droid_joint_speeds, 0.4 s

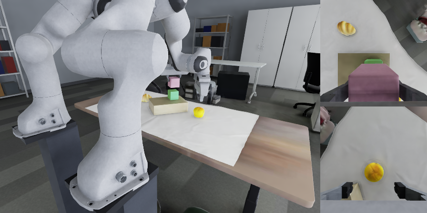R joints 24 48 -19 -96 22 140 92, 670 -168 127, 0 0 -100, -79 -61 0, 77. L joints -26 47 12 -82 -11 127 -21, 696 46 200, -1 1 -100, 82 -58 -1, 53. Camera -266 -598 455, 73 58 -36, 62 -78 0

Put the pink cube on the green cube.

[0.00, 0.00, 0.00, 0.00, 0.00, 0.00, 0.00, 0.00, 0.01, 0.07, -0.02, 0.00, 0.00, 0.07, 0.00, 0.36]
